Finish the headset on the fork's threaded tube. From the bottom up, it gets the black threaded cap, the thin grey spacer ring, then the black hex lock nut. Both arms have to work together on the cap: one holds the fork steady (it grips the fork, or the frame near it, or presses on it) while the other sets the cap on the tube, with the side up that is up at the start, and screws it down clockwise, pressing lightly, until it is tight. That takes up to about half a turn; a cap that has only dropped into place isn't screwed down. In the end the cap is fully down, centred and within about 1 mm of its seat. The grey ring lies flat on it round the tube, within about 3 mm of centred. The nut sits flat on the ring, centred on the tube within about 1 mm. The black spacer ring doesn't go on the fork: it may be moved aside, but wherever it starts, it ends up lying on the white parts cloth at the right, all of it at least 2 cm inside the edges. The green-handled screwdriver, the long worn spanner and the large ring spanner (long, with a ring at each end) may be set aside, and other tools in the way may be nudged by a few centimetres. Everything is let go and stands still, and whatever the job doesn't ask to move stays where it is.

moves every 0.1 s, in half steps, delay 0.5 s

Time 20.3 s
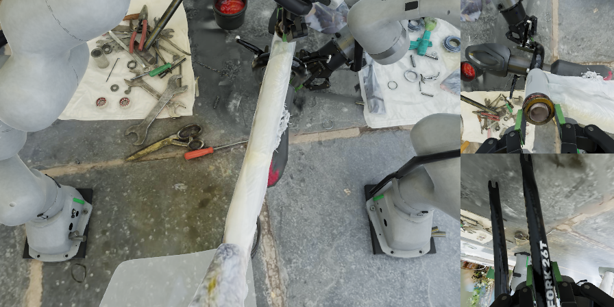C569 R543751400429564471559531425026e655636356 L525656376503598519507518402042e421641341

R499502502 L500498500501570511490
R499502502 L501496498501570511490
R499502502 L501498498503570513490
R499502502 L501498498503570513490
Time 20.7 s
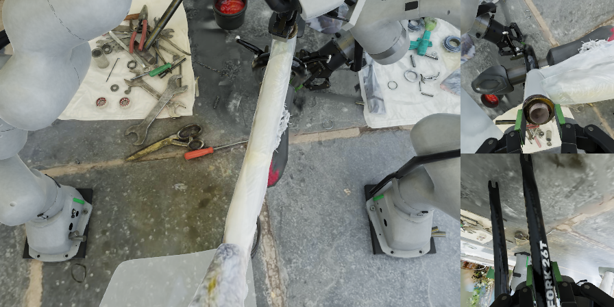C569 R543751400429564471559531425026e655636356 L526657377503598518455518413042e421641341

R499502502 L501498498501570511490
R499502502 L501500498501570511490
R499502502 L501496498501570511490
R499502502 L501496498503570513490
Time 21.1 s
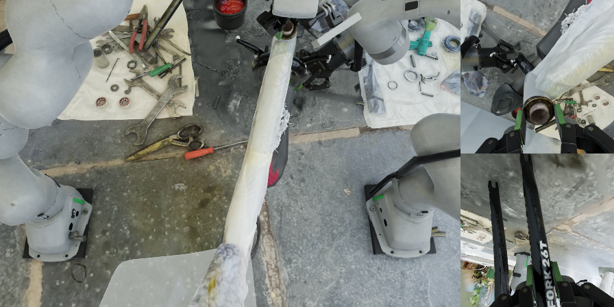C569 R543751400429564471559531425026e655636356 L526657377503598518416512448042e421642342

R499502502 L501494498503570513490
R499502502 L501498498503570513490
R500502503 L500500500500500500490
R500502503 L500500500500500500460
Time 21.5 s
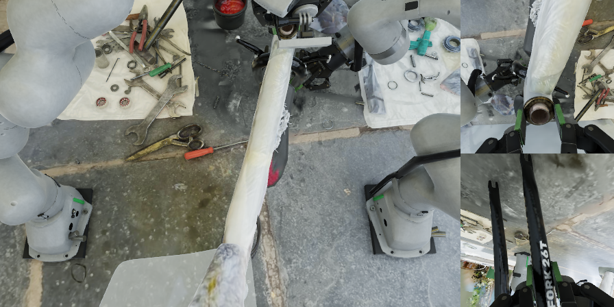C569 R543751400429564471559531425026e655636356 L526657377504598518400504498042e422642342

R500502503 L500500500500518503460
R500502503 L500500500499510502460
R500502503
R500502503
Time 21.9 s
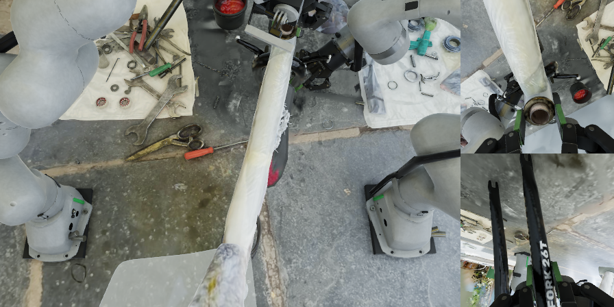C569 R543751400429564471559531425026e655636356 L526657377503598518404498528043e423643342

R500502503
R500502503
R502500501500500500517 L500498500501500498514
R502500501500500500517 L500498500501500498509
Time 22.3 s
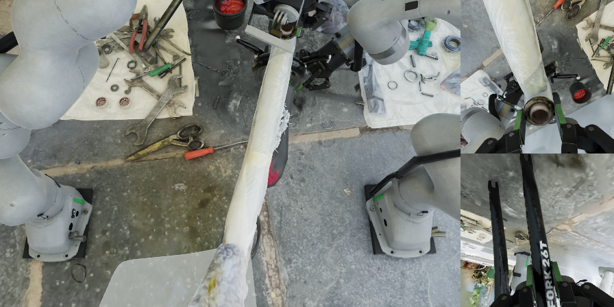C569 R543751400429564471559531425026e655636356 L526657377503598518407496536043e423643342

R505496504500500500517 L501492498502500494509
R507492504500500500510 L500486497502500491505
R525476507 L491468492506496487500
R540464512 L486458489507492482500
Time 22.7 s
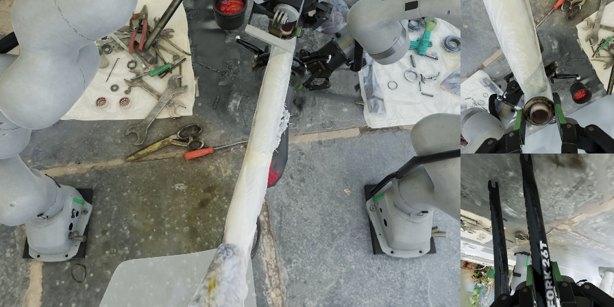C569 R543751400429564471559531425026e655636356 L526657377503598518407496536043e422642342

R560470505505498488500 L467474481502470491500
R566488492511494478500 L447500480494450501500
R566528464520490457500 L438514481489432501500
R563554448523488447500 L426512486490420500500
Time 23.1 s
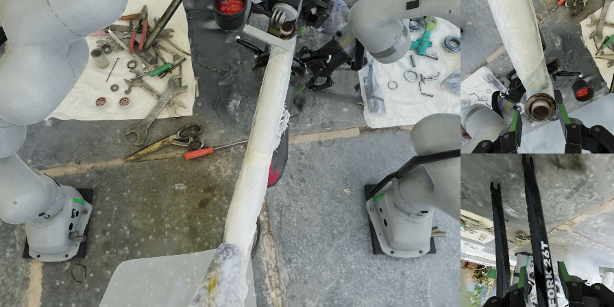C569 R544749402429564471558532425043e656635353 L527654377509598520406502535052e417638342

R563570443527488439500 L417510504489410494500
R563566445527488442500 L424514517490402487500
R559558453528490448500 L427522533490398484500
R557556456525490451500 L427524533490398484500
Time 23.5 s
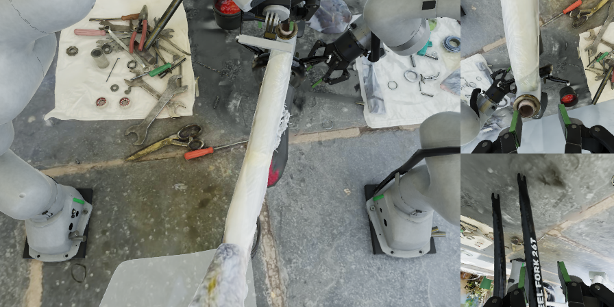C569 R557747402440576474566528430042e652629341 L518651373506598520400506500052e406631339

R540558470518494466500 L429522530490398484500
R528564482511496478500 L427524533490398484500
R512564495505498491500 L435528532490404487500
R505562497 L442530530490410487500
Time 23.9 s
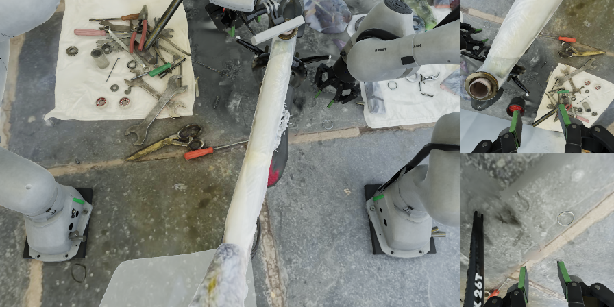C569 R570762390479597487580510441042e638622331 L501653377500599514426509433052e395625331

R497534500 L454530524493422489500
R500512500 L459526521496432489500
R500496497 L446544528499450492460
R504498495 L426564546502460494460
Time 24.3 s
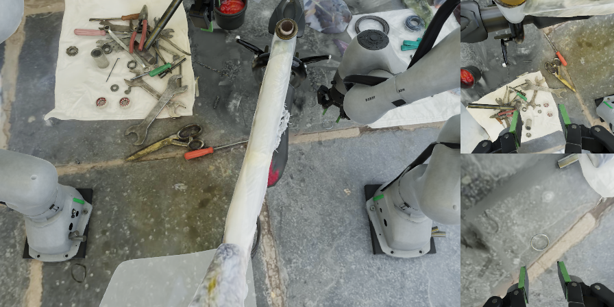C569 R576774386498600496584500445042e626620331 L486657385504600507495507400052e387621318

R505502497 L415588557504464495460
R503502497 L424598554505468497460
R503502497 L428604553505468497469
L427604554505468497478
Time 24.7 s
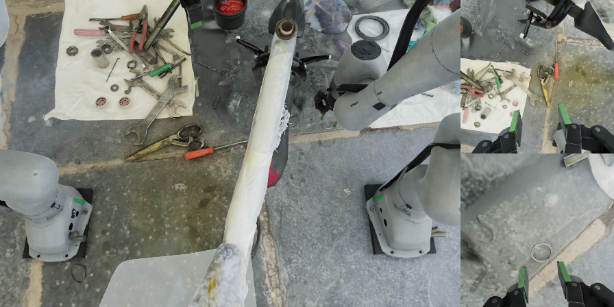C569 R575778386497600496583500445042e617621335 L476663390508600506544502410049e384621308

L427604554505468497486
L426602556505468497495
L427602557505468497500
L427602557505468497500
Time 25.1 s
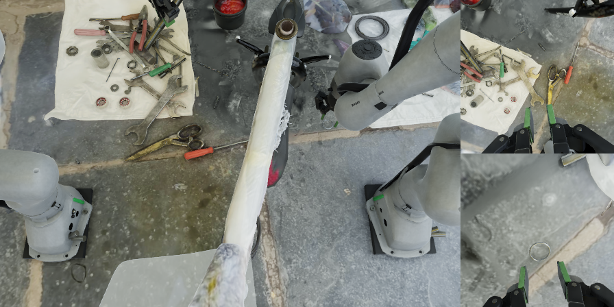C569 R576778386497600496583500445042e618621335 L459683403508599510566502425014e382622300

L430604557505468497500
L427604557504468498500
L427604557506468499500
L429602558506468499500
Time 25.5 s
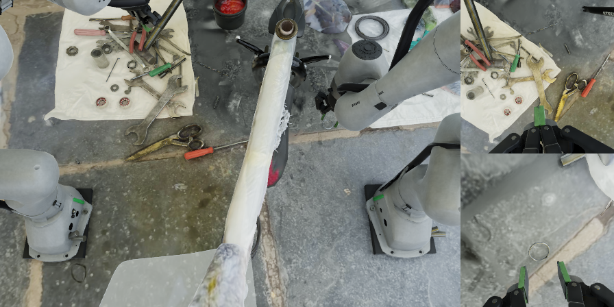C569 R576778386498600496583500445042e618621335 L443704415508598515582502443000e383622300

L430606557506468499500
L432606555504468498500
L449612543504476498500
L465616530503486500500
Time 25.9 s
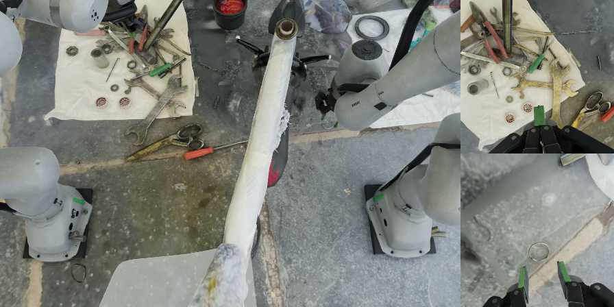C569 R576778386498600496583500445042e618621335 L428725427507598519594501465000e383621310

L486618514503494500500
L495616509
L499594504
L502572504
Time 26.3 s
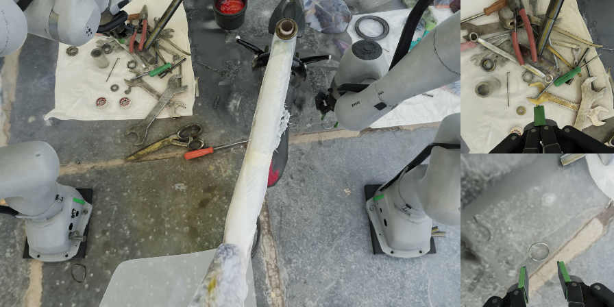C569 R576778386498600496583500445042e618621335 L414748437503597523599500487000e380622330

L501528506
L502506501
L500496500
L500498497
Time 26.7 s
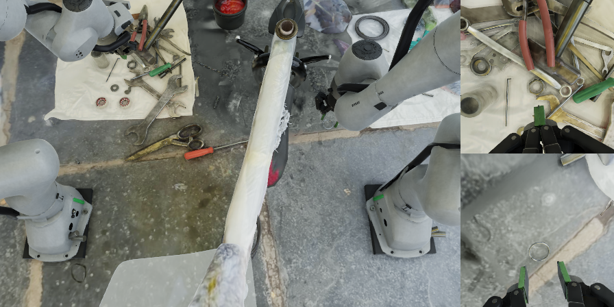C569 R576778386498600496583500445042e618621335 L412772439504597523599499490000e372627351

L501500496
hold
hold
R502518504 L500508503493500502500
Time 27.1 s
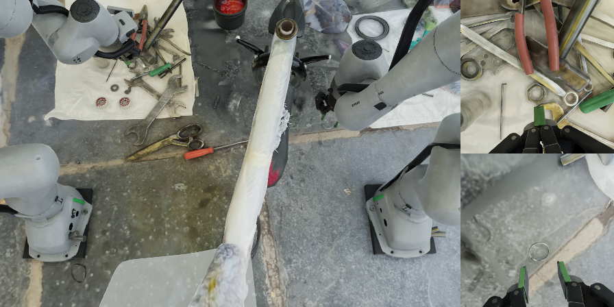C569 R576778386498600496583500445042e617621335 L412775440503597524599500490000e372631358

R504538508 L501516508486500501500
R502544510 L502526517479500501500
R498534509 L502532520476498501500
R495518503 L501526514483498502500
R500512503 L505518509492500501500
R499508502499500502460 L502518501
